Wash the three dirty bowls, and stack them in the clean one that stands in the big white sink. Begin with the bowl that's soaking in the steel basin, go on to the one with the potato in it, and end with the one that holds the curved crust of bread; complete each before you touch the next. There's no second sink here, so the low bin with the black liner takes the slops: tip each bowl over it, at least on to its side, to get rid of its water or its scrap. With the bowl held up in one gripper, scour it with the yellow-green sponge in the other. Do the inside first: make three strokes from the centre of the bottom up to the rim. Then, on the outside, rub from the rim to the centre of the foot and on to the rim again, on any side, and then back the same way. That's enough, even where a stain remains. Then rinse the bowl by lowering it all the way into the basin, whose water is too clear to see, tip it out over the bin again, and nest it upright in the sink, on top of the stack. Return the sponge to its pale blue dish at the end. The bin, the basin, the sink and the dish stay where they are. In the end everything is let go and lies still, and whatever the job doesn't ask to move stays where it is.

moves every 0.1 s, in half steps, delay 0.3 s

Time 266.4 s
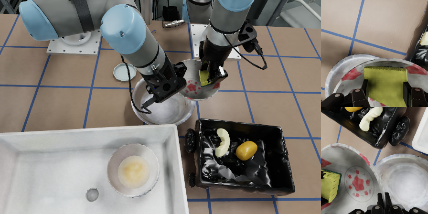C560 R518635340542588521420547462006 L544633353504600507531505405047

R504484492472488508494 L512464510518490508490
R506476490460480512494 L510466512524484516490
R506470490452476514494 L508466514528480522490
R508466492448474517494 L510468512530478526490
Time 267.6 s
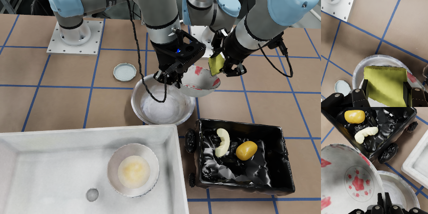C560 R520627338528595489428513432006 L549622356486593534543537417047

R514460508444474517494 L528482508532478530490
R514460512444472517494 L530482512532478528490
R516460514444472519494 L534480514532476530490
R516460516444472519494 L534482518532476528490
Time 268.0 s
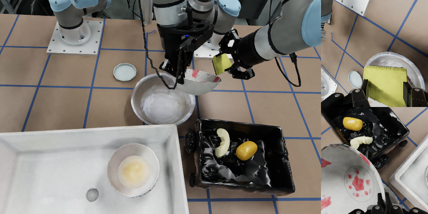C560 R522623339524592470436492424006 L552620356472585544545552428047

R516462518444474519494 L534482522532476528490
R516462520444474517494 L534486528532476528490
R516464522444474517494 L532488530532476530490
R516464524444474517494 L528490530532476530490
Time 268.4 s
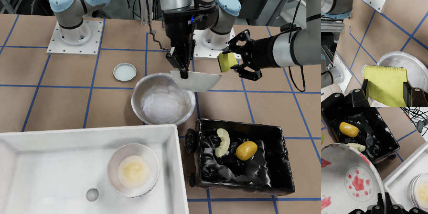C560 R524619340522585452447469421006 L556618358458574552544567440047

R514466526446474517494 L522494528532476528490
R510474522458480512494 L516498522526482522490
R510476522460480512494 L510498518524484520490
R510478520462482512494 L508500514522484520490
